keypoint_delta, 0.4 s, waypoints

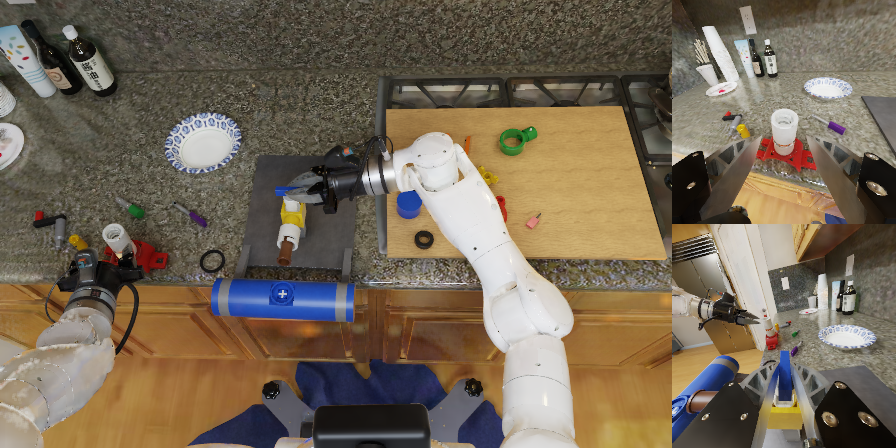R -147 865 563, -97 25 1, 6 19 98, 11. L -507 892 457, -22 47 86, 98 10 19, 59. Camera 1031, -6 87 49, 100 7 0

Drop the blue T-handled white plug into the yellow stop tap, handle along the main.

R500506499502502511500498489 L500500500504500501495500499
